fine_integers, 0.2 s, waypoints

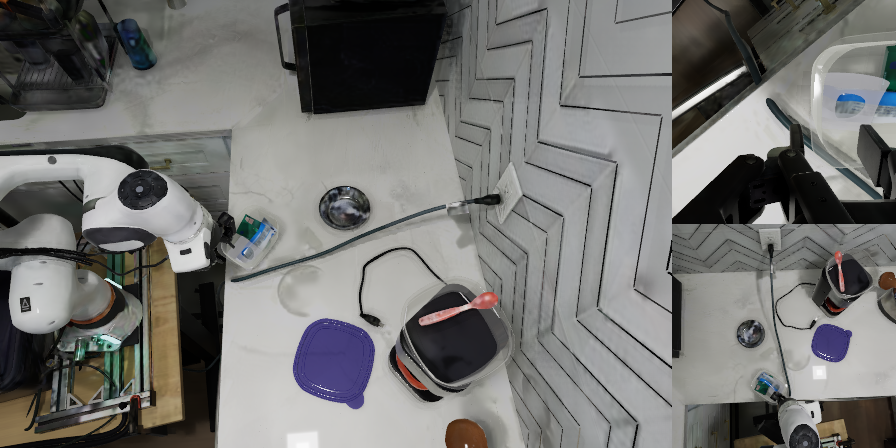R 350 -4 118, 12 11 -99, 71 68 16, 40. Camera 528 -435 1006, 8 45 -89, 98 -21 -1
34994,-354,11808,11990,28165,2252,3999

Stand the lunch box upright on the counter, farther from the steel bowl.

34662,-324,11682,11659,28333,2426,3972
